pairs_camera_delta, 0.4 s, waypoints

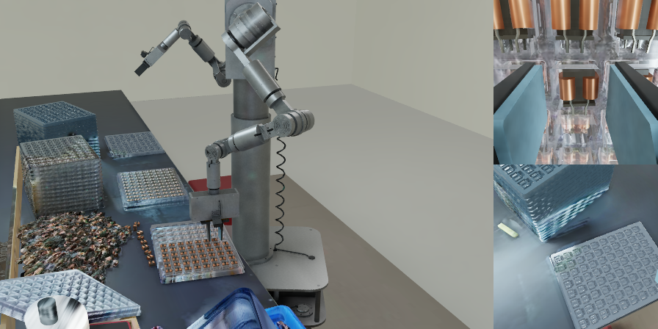R -480 -429 2578, -72 63 28, 5 -36 93, 82. L -103 229 1829, 0 94 33, -97 8 -24, 28. Base. Camera 885, 0 -94 -34

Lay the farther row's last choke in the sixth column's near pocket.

R: position x=+0 y=+0 z=+0 rotation rx=+0.0 ry=+0.0 rz=-0.1 | L: position x=-3 y=-4 z=+2 rotation rx=+0.3 ry=+0.0 rz=+0.4 grip=+9
